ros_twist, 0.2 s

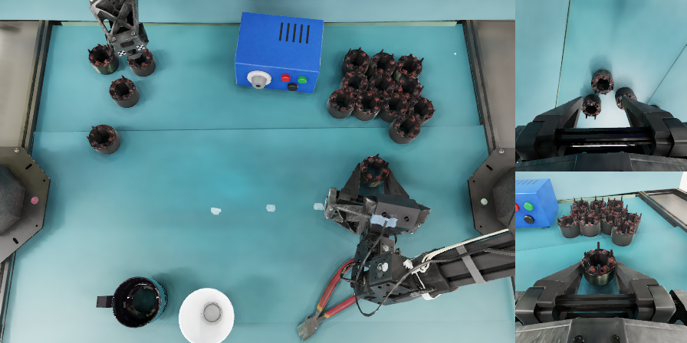R 57 -199 27, 94 -18 -30, -19 -98 0, 44. L 284 222 94, 3 -2 -100, -94 -33 -2, 63. Camera -129 3 677, 28 0 -96, 0 -100 0

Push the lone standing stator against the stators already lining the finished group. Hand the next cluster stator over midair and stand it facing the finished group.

right_twist: {linear: {x: 0.000, y: -0.004, z: -0.017}, angular: {x: -0.02, y: 0.01, z: -0.09}}
right_gripper: {position: 0.020}
left_twist: {linear: {x: -0.001, y: 0.003, z: -0.026}, angular: {x: -0.01, y: -0.03, z: 0.02}}
left_gripper: {position: 0.064}
